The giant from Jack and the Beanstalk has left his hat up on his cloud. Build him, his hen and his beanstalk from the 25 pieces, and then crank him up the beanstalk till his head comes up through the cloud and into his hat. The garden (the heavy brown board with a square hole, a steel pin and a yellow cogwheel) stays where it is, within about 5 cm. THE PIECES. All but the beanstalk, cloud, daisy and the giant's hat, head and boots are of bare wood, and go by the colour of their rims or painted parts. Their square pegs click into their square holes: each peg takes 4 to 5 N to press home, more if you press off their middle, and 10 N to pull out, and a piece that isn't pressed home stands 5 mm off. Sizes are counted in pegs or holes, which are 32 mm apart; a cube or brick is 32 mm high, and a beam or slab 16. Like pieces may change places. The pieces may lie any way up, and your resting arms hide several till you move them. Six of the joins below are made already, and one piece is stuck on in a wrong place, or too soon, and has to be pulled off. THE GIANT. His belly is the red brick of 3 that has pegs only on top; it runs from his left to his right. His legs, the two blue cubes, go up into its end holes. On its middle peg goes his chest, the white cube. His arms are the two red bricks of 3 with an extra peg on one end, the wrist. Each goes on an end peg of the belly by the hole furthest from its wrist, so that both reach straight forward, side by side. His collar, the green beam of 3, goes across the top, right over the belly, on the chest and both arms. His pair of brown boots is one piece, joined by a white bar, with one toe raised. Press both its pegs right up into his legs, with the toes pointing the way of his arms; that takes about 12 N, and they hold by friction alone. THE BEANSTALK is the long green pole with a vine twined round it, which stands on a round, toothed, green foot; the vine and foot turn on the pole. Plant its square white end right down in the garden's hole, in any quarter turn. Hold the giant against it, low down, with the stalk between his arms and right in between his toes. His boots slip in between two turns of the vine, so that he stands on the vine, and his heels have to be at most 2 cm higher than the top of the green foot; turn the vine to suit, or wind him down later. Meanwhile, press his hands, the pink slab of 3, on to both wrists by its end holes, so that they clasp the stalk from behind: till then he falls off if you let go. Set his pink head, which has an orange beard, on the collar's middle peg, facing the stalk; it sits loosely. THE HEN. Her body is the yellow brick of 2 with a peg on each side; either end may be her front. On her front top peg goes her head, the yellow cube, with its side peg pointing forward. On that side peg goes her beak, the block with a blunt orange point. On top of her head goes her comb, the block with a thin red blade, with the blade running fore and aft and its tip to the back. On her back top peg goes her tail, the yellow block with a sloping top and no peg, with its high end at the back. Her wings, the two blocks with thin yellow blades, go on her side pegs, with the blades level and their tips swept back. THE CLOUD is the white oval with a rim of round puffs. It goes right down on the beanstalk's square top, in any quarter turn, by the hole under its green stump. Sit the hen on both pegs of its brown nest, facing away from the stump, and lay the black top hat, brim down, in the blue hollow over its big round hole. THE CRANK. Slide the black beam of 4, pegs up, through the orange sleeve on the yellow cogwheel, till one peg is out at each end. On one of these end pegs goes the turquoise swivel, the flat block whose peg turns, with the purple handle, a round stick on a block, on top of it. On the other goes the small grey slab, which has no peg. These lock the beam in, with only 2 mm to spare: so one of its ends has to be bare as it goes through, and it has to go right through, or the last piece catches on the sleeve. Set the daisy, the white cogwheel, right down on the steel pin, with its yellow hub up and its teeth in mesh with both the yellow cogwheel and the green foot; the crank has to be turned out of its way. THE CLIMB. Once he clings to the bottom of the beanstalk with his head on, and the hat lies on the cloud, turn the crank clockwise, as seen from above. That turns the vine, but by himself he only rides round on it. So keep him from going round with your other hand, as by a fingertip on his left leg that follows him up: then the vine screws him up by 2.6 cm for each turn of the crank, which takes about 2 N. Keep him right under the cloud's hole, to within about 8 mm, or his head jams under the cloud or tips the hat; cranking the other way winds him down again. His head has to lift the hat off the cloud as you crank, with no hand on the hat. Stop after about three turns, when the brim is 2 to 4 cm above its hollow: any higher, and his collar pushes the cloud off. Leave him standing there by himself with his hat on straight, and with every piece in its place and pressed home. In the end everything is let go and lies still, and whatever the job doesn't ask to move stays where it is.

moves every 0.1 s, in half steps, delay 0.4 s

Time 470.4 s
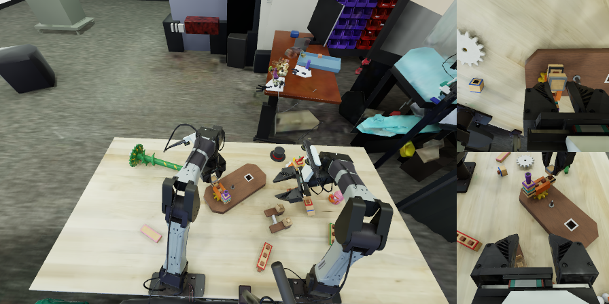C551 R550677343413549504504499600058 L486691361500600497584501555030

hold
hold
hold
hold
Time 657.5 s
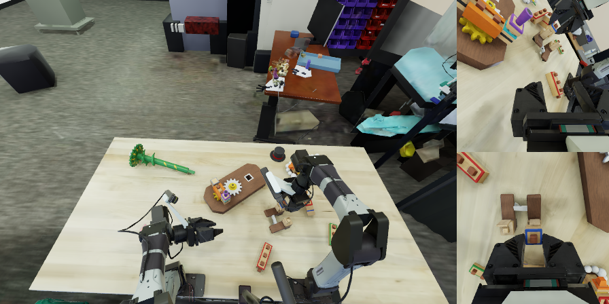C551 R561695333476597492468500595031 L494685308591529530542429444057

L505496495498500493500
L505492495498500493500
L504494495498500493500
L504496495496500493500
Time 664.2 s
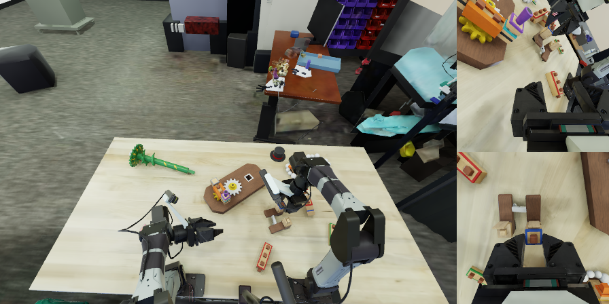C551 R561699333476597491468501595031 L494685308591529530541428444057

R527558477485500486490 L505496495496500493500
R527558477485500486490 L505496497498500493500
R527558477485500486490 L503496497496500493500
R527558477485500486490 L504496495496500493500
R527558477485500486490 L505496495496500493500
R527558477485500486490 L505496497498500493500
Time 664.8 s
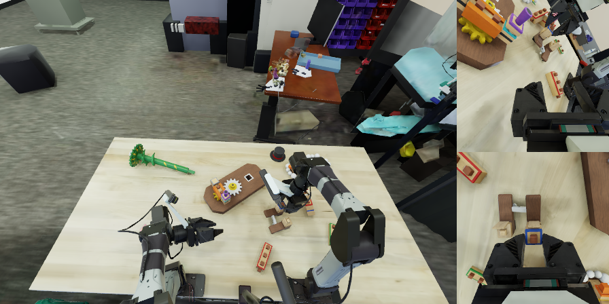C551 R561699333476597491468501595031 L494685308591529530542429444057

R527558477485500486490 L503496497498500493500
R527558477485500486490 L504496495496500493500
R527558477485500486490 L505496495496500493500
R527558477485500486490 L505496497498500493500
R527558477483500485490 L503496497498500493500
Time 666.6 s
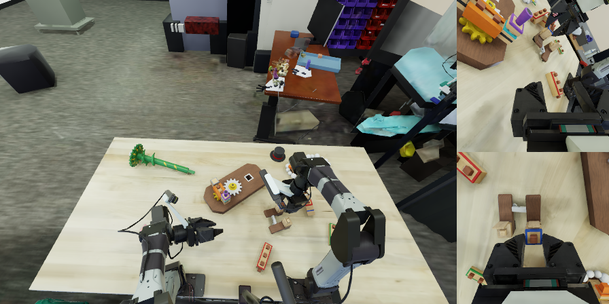C551 R561699333476597491468501595031 L494685308591529530542429444057

R527558477483500485490 L504496495496502493500
R527558477483500485490 L505496495496502493500
R527558477483500485490 L505496495496500493500
R527558477483500485490 L504494495498500493500
R527558477483500485490 L504494495498500493500
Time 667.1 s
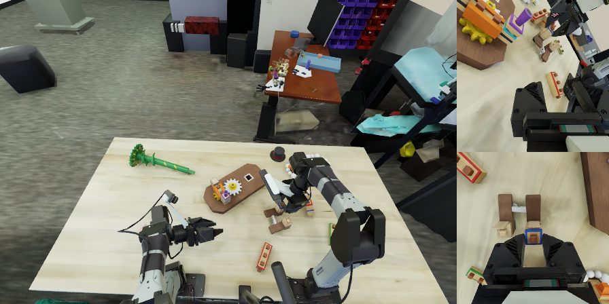C551 R561699333476597491468501595031 L494685308591529531542429444057

R527558477483500485490 L505494495498500493500
R527558477483500485490 L505494497498500493500
R513528489492500492490 L505494495496500493500
R500496500500500500490 L505496495496500493500
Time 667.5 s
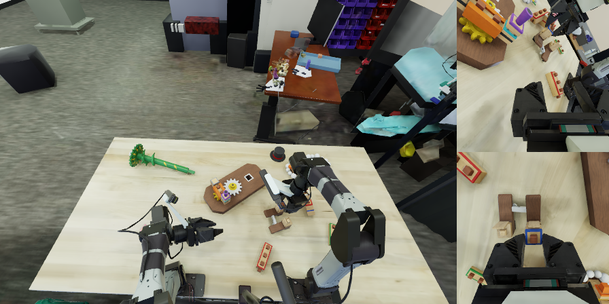C551 R561699333476597491468501595031 L494685308591529530542429444057

L504496495496500493500
R502496499 L504496495496502493500
R502496499501500498521 L505496495496502493500
R502496499501500498521 L505496497498500493500
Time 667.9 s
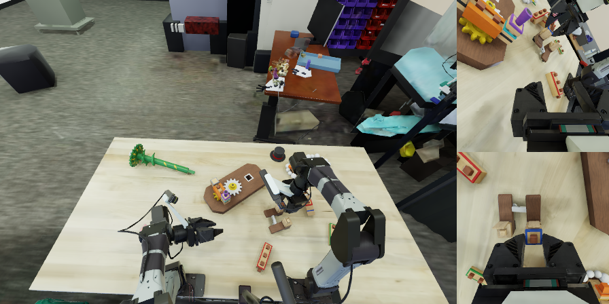C551 R561699333476597491468501595031 L494685308591529530542429444057

R504496495499500498526 L503494497498500493500
R507494491498500499508 L504494495498500493500
R511486482494502498500 L505494495496500493500
R515478475491502495500 L505494497498500493500
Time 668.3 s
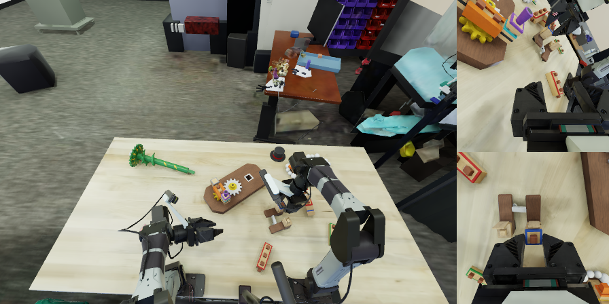C551 R561699333476597491468501595041 L494686308591529530541428444057

R527458485494508492500 L503494497498500493500
R535442500501514488500 L504496495496500493500
R551428496508534479500 L505496495496500493500
R565422483512552472500 L505494497498500493500
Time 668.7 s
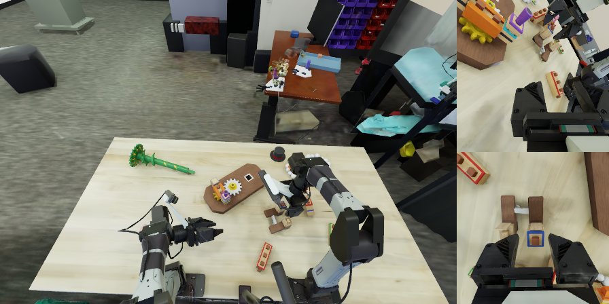C551 R561699331476596488467504594057 L494685308591529530542428444057

R572416450517572469500 L503496497498500493500
R574406427523584469500 L504496495498500493500
R574414406528594473500 L505496495498500493500
R576432399526600474500 L505496497498500493500
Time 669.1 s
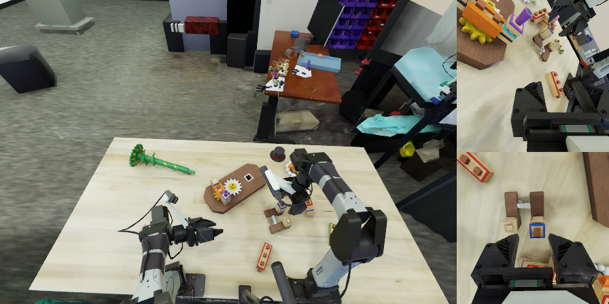C551 R564693331480597488474506596057 L494685308591529530542428444057

R575454403527604478500 L504496495496500493500
R574464413528606481500 L504496495496502493500
R567474446526604482500 L505498495496502493500
R562478478521602483500 L505496495496500493500
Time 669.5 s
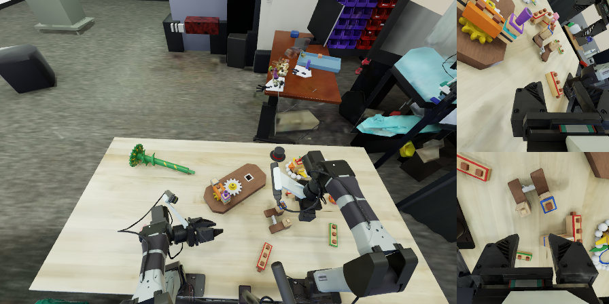C551 R572680321492600505510496599057 L494685308591529530542429444057

R554490536510600480500 L503494497498500493500
R549498578502598478500 L504494495498500493500
R545508614501594473500 L505494495496500493500
R542518630502592469500 L505494497498500493500
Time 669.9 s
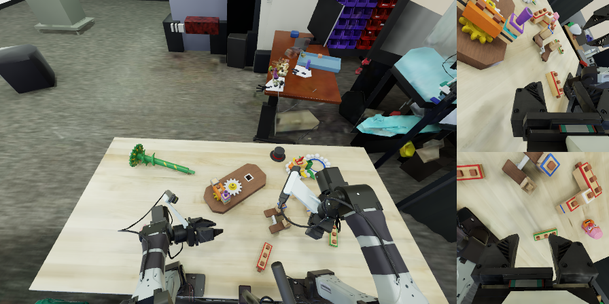C551 R580675308506599516553483583057 L494685308591529530542428444057

R542532626508588465500 L503494497498500493500
R540540623510584463500 L504496495496500493500
R534558609508576463505 L505496495496500493500
R530568602508568465505 L505496497498500493500
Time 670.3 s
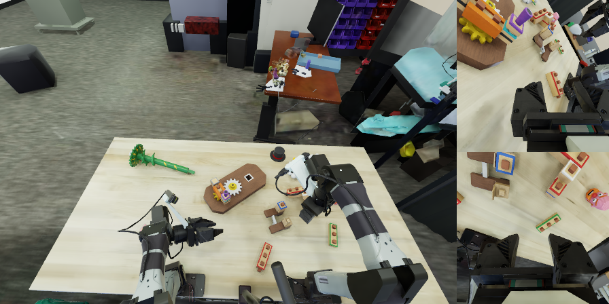C551 R585678319521598501582482554057 L494685308591529530542429444057

R525556575508552471500 L503496497498500493500
R520538555508538477500 L504496495496502493500
R519506530511524484500 L505496495496502493500
R520486518512514487500 L505496497498500493500
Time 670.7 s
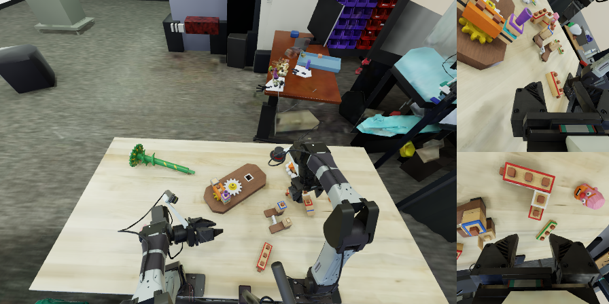C551 R588690338534593486593470522060 L494685308591529530542428444057

R521478506510508488500 L503492497498500493500
R520478503507504490500 L504494495498500493500
R520478503505502489500 L505494495496500493500
R520478503505502491500 L505494497498500493500
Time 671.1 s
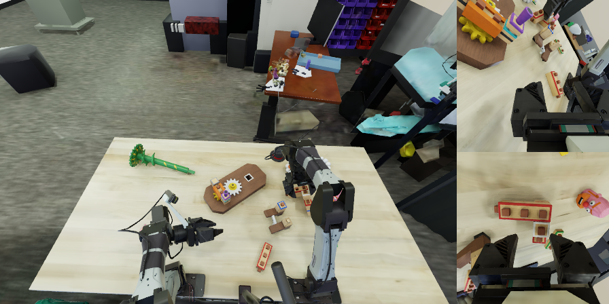C551 R589700346537591479593463506061 L494686308591529530541428444057

R520480503505502491500 L503494497498500493500
R520480502505502491500 L504496495496500493500
R519482499503502490500 L505496495496500493500
R519482499503500490500 L505496497498500493500
